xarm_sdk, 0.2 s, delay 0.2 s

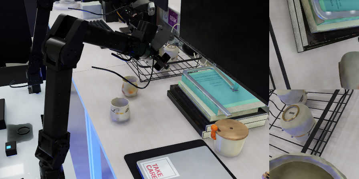R 433 2 181, 60 65 -47, 48 -76 -44, 64. L 447 147 202, 39 -69 -60, -28 -72 64, 87. Camera -10 -1026 674, 29 82 -50, 94 -33 0
right.set_servo_cartesian([432.6, 1.6, 181.1, -137.2, -50.0, -3.2])
right.set_gripper_position(623)
left.set_servo_cartesian([447.0, 147.3, 202.0, 133.4, -28.3, 5.6])
left.set_gripper_position(846)

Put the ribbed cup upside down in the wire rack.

right.set_servo_cartesian([435.1, 20.0, 208.7, -105.6, -49.6, -28.1])
right.set_gripper_position(443)
left.set_servo_cartesian([432.0, 137.4, 220.7, 120.4, -13.1, 12.3])
left.set_gripper_position(848)
